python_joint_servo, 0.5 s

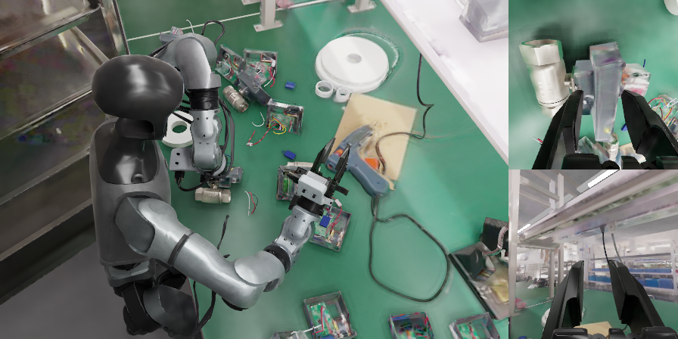R joints -76 -58 87 8 87 -69 6, 375 -81 264, 60 54 59, 69 -73 -4, 23. L joints -145 27 -122 -36 -14 -6 -64, 163 71 63, 16 39 -91, 35 84 42, 36. Camera 74 -572 972, 15 56 -82, 96 -27 0
right.servo_j([-1.328, -1.019, 1.523, 0.135, 1.521, -1.208, 0.109])
right.gripper.move(0.023)
left.servo_j([-2.537, 0.473, -2.121, -0.623, -0.253, -0.112, -1.123])
left.gripper.move(0.036)

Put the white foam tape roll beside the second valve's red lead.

left.servo_j([-2.601, 0.525, -2.062, -0.590, -0.335, -0.217, -1.192])
left.gripper.move(0.056)
